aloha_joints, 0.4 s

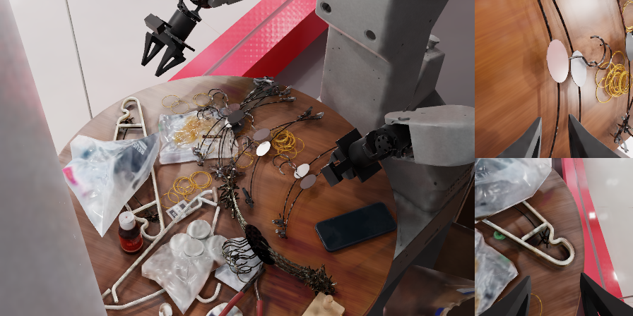R joints 34 -12 -14 127 -15 -39 4, 405 -343 105, 82 -1 -57, 0 -100 0, 44. L joints 39 71 -87 -128 115 19 -30, 306 135 64, 15 -51 -85, -11 -86 49, 23. Camera 1175 678 1459, -43 -41 -81, -70 72 0
[0.676, 1.240, -1.510, -2.229, 2.013, 0.331, -0.529, 0.26, 0.601, -0.213, -0.239, 2.215, -0.265, -0.686, 0.066, 0.48]

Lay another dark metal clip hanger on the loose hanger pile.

[0.673, 1.239, -1.511, -2.226, 2.018, 0.336, -0.514, 0.27, 0.601, -0.213, -0.239, 2.215, -0.265, -0.686, 0.066, 0.49]
